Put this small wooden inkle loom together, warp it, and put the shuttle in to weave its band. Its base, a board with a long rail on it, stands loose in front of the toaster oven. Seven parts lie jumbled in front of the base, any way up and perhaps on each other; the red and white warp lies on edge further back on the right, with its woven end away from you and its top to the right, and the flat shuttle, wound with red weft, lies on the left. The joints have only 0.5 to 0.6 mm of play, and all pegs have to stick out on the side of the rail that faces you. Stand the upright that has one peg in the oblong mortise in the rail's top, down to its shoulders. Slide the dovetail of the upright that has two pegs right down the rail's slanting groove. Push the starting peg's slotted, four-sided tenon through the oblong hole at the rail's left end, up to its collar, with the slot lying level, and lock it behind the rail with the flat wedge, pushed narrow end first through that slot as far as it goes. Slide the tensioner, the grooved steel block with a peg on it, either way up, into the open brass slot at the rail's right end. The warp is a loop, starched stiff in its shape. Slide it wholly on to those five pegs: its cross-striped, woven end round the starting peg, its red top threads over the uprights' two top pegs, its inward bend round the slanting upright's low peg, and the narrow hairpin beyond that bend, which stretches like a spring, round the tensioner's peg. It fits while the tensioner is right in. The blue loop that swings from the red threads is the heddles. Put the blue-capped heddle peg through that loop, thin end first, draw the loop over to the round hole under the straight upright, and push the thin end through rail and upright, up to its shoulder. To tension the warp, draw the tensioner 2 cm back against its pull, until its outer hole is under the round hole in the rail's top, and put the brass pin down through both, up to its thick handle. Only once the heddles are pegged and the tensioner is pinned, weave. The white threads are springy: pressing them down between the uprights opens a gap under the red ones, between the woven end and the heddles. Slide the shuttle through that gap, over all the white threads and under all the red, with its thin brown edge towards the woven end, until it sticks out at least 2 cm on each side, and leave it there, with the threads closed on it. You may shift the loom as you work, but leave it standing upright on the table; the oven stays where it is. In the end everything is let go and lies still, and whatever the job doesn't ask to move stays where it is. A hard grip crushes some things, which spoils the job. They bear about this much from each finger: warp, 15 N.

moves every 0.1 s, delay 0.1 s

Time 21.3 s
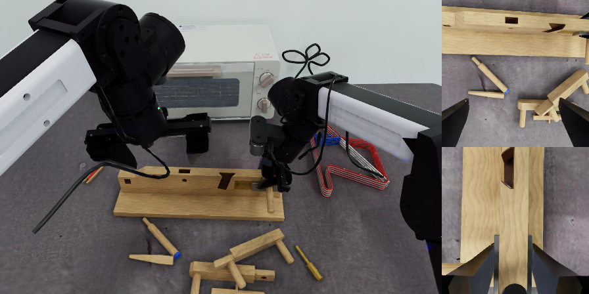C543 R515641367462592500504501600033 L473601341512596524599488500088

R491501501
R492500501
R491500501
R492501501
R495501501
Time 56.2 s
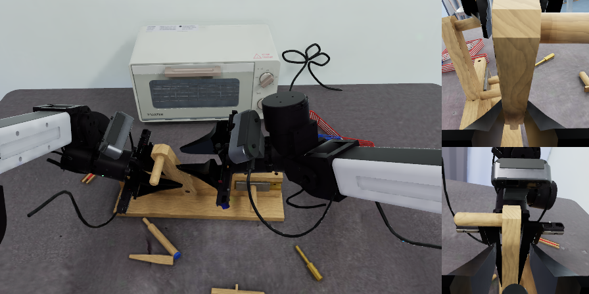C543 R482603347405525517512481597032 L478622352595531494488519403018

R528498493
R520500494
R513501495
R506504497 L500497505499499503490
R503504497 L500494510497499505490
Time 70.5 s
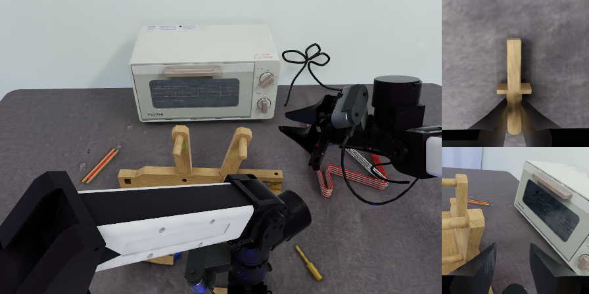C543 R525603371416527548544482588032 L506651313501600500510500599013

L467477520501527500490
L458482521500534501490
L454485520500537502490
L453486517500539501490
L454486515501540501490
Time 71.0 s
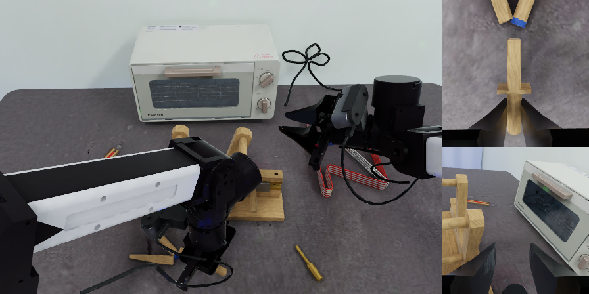C543 R525603371416527548544482588032 L489645322501600500549499587013

L454487512501540501490
L454487511501540501490
L455488511501538501490
L457489512501538500490
L461493522501534500490
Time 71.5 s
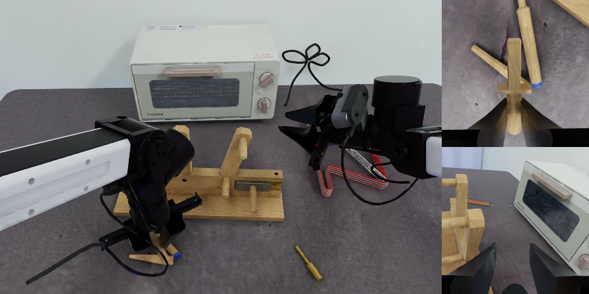C543 R525603371416527548544482588032 L464640328500600500591500541014

L465496533501531500490
L469500542501527500490
L470503545501525500490
L476502537502519500490
L481500529502515500490
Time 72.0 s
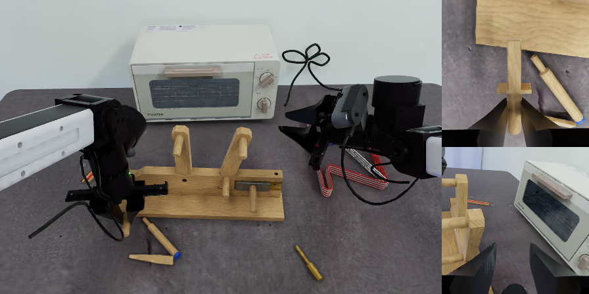C543 R525603371416527548544482588032 L448643345500600499600500505013

L491497518501509499490
L497496510501504499490
L501496504
L502495503
L502495503
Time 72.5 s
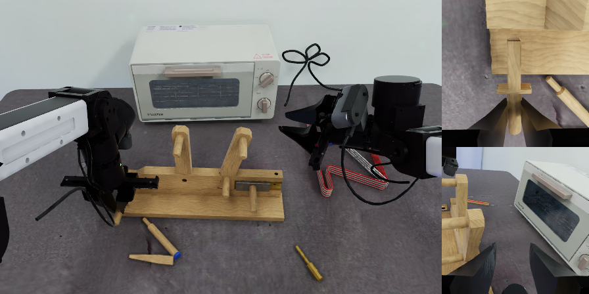C543 R525603371416527548544482588032 L445643349500600499600500498013

L502495503
L501496503
L501497502
L501498501
L501498501
hold
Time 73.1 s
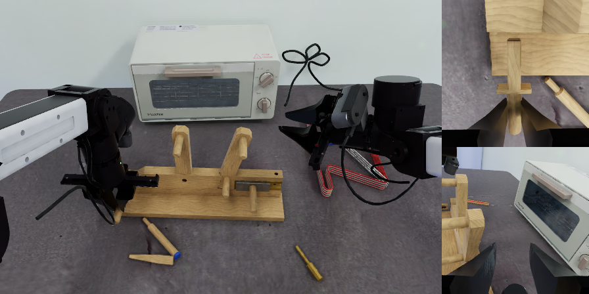C543 R525603371416527548544482588032 L445643350500600500600500497013

hold
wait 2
L500499501
L500498502499501499490
L500498504
L500500504
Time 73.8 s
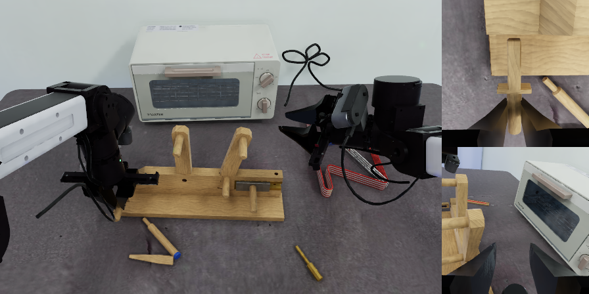C543 R525603371416527548544482588032 L446641351501600500600499497013

L500502504
L500502505
L500502506
L500501507
L500500506
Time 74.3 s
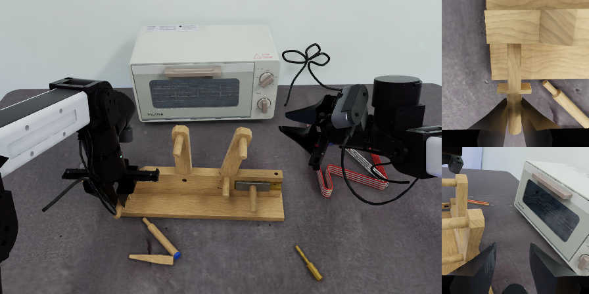C543 R525603371416527548544482588032 L445641352501600497600499496013

L501501505
L501501504
L501501504
L500501504
L500500503
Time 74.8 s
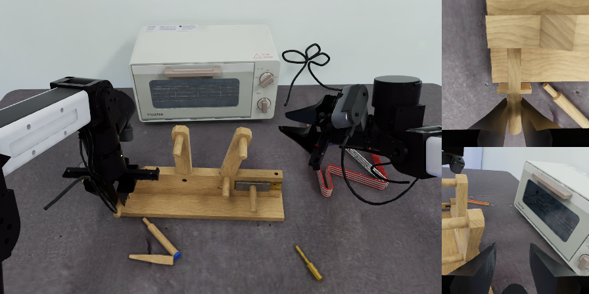C543 R525603371416527548544482588032 L445642353501600498600499496013

hold
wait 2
L500500502
L501500504
L501500507
L501500509
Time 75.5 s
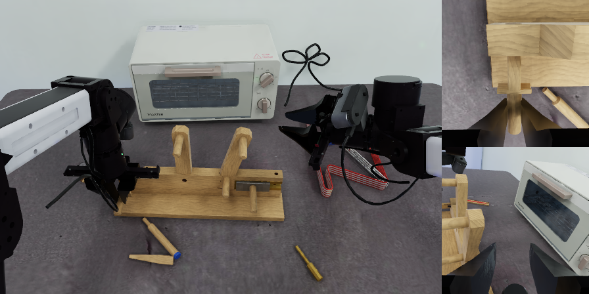C543 R525603371416527548544482588032 L446642355501600499600499497013

L501500511
L501499510
L501499506
L500500504
L500500506
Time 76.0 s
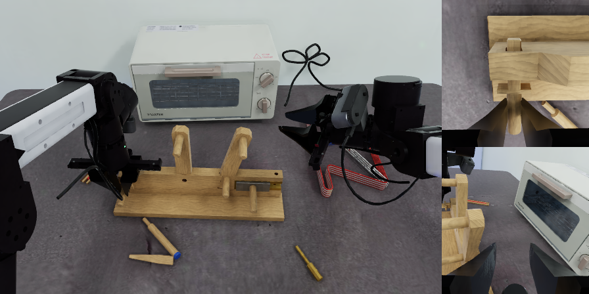C543 R525603371416527548544482588032 L446642359501600499600499497013

L501500507
L500500504
L500500503
L500500503
hold
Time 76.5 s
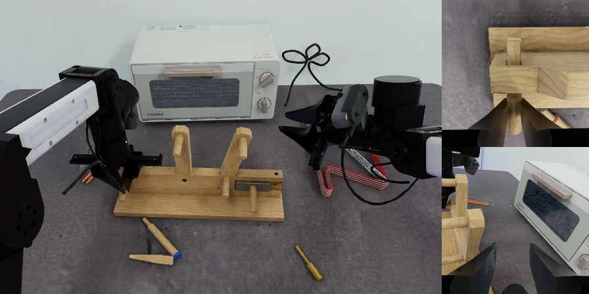C543 R525603371416527548544482588032 L446642362501600499600499496013

hold
hold
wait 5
L500500501500500500514
L500500500500500500514
L500499500500500500511
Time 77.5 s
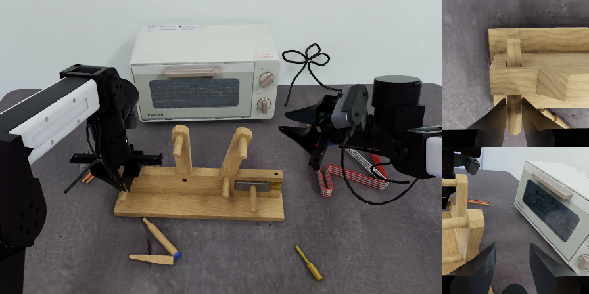C543 R525603371416527548544482588032 L446642363501600499600498496020

L499499495
L500493492497498500500
L500487492498497500500
L502482482498487500500
L504478473499479500500
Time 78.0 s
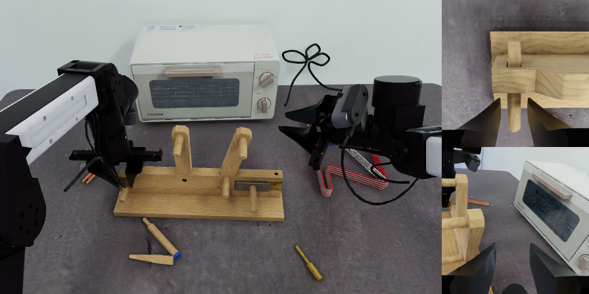C543 R525603371416527548544482588032 L446639362502600500600498500026

L506481460499470500500
L506487453498464500500
L504492451499460500500
L503495451500459500500
L502500452500459501500
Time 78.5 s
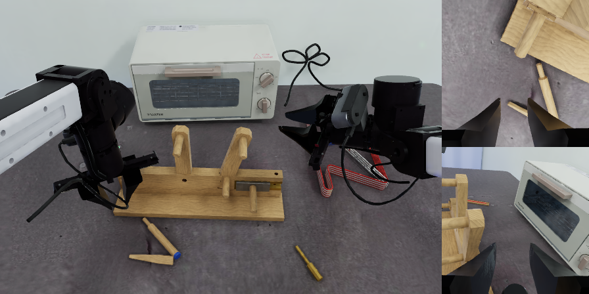C543 R525603371416527548544482588032 L449631340502600499585499552026

L502504454500459501500
L510511469500459501500
L517517483500459501500
L528524497500461501500
L533526505500463501500
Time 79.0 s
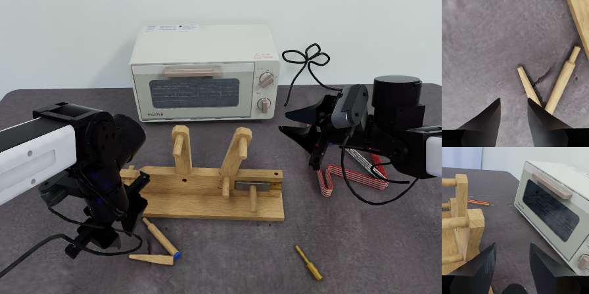C543 R525603371416527548544482588032 L457637327502600500540499592026

L526521505500472501500
L516514502500479501500
L506506500500488502500
L501502498499495502500
L497500498
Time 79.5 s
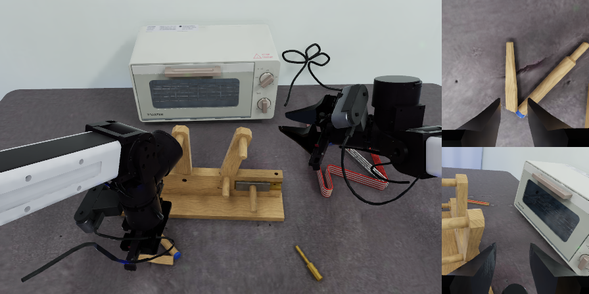C543 R525603371416527548544482588032 L466644329502600502514498599026

L496500497
L496500496
L496500496
L496500497
L498500498
hold
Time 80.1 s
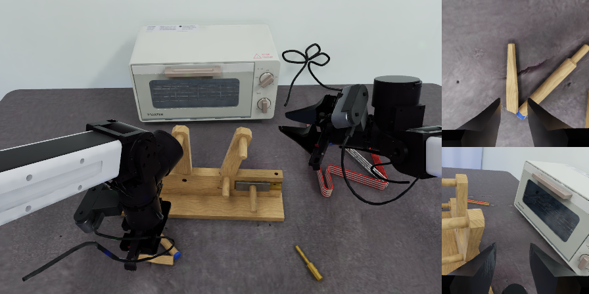C543 R525603371416527548544482588032 L465644329501600501513499599026

hold
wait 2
L500505500
L500510500
L500515500
L500516501
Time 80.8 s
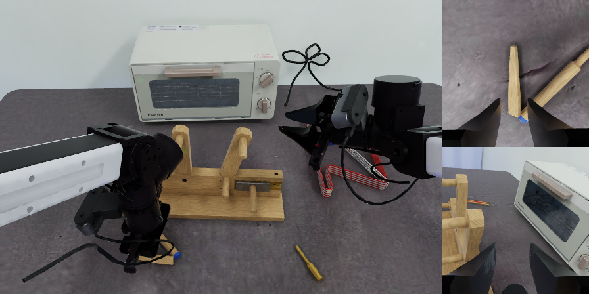C543 R525603371416527548544482588032 L465647328500600500513500599026

L501514502
L501511502
L500507501
L500507501
L500508501
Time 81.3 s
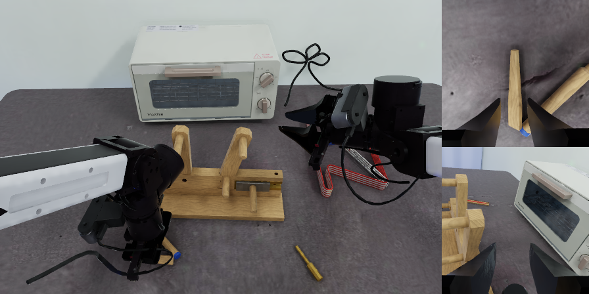C543 R525603371416527548544482588032 L465651328500600500513500599026

L500509501
L500508501
L500506501
L500504501
L500503501500499500485
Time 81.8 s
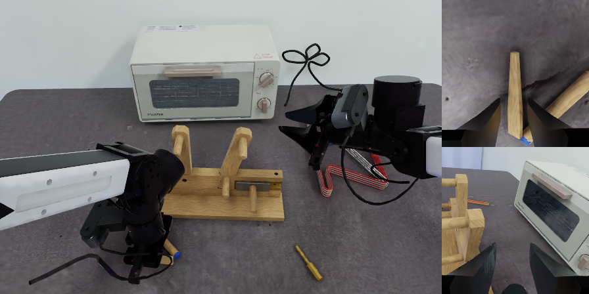C543 R525603371416527548544482588032 L465654328500600500513499599026

L500502501500499500485
L500502501500500500492
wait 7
L498500498
L496499496
L492499492
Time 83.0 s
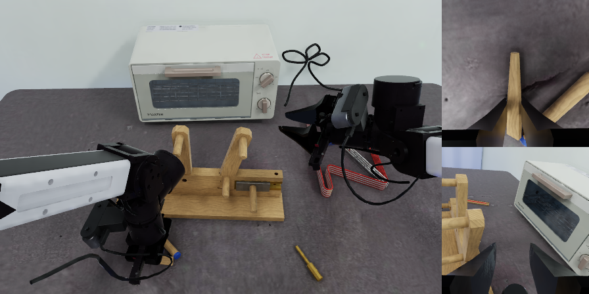C543 R525603371416527548544482588032 L465654328501600501513499599014

L488499490
L488500489
L492501491
L495501494499500501518
L496501494499500501518
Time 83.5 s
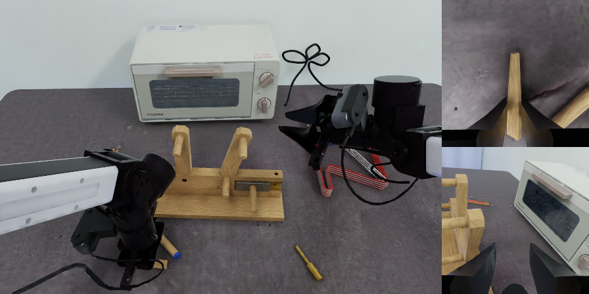C543 R525603371416527548544482588032 L462654326501600502512498599021

L497499495499500501510
L498499494
L498500494
L498500494
L498495495
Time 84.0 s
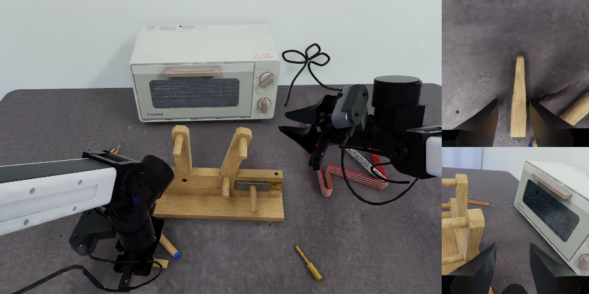C543 R525603371416527548544482588032 L462654326501600502512498599031

L499491497
L506480501
L512471504502499499500
L514473503
L513479502501498499500
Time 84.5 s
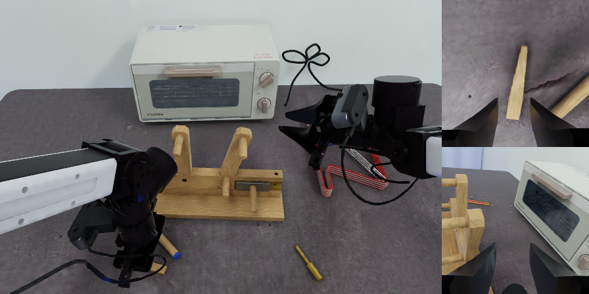C543 R525603371416527548544482588032 L463648325500600500512500599031

L508488502
L504494502
L502497502
L503497503
L503497503
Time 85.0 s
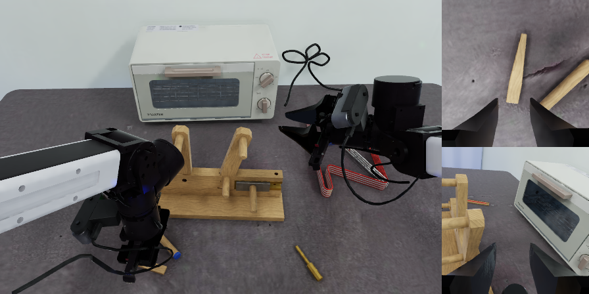C543 R525603371416527548544482588032 L465644325500600500511500599031

L503497503
L502498503
L502499502
L502499502
hold
hold
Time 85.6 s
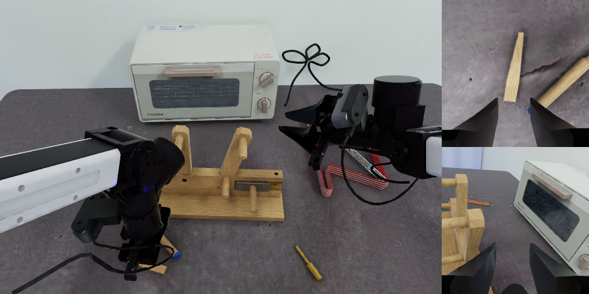C543 R525603371416527548544482588032 L466644325500600501511499599031

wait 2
L501505499500504500500
L501511498500508500500
L501520497500512501500
L501525497499514501500
L500523499500510500500
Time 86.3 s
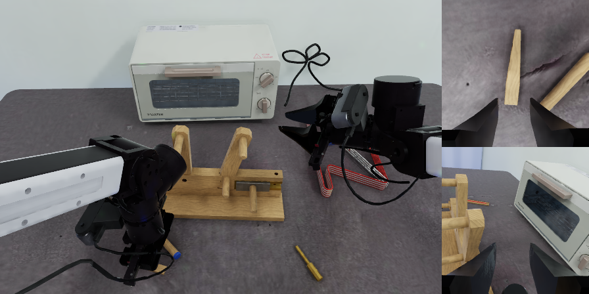C543 R525603371416527548544482588032 L466648325501600501520499598031

L500519500500505500500
L500512501
L499508500
L499504499
L498503499
